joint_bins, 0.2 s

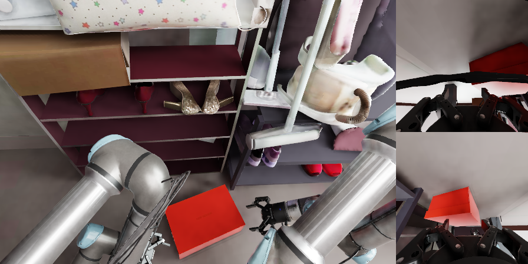R joints 35 -32 133 -142 -57 -154, 334 -292 144, 7 83 -56, -100 9 1, 87. L joints 53 -3 137 -250 -137 57, 215 58 145, -21 -76 -62, 96 -26 0, 87. Camera 76 0 1121, 59 -10 -80, -11 -99 5

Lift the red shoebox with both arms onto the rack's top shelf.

129 141 123 120 128 128 255 129 138 118 128 128 128 255
